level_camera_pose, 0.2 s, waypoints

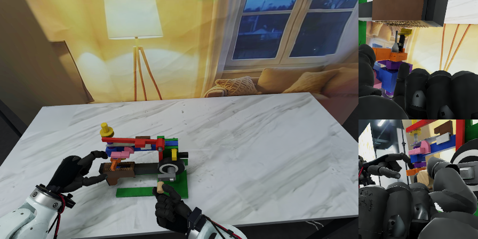R -66 545 272, -27 -46 85, 90 -44 4, 15, tips 22 -131 198, 27 -142 195, -1 -111 118, 8 -116 107, 22 -114 97. L -253 540 342, 86 42 29, -11 -40 91, 45, tips -23 128 201, -11 173 196, -10 125 107, -2 127 93, 8 125 80. Camera 704, -1 70 72, 100 2 0
R483636318473454585590456504015t500500500i500500500m500500500r500500500l500500500 L437635335586542529489460591045t500500500i500500500m500500500r500500500l500500500

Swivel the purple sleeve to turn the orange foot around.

R483636318474454585590456504000i500499501 L436633340590540517495472596044
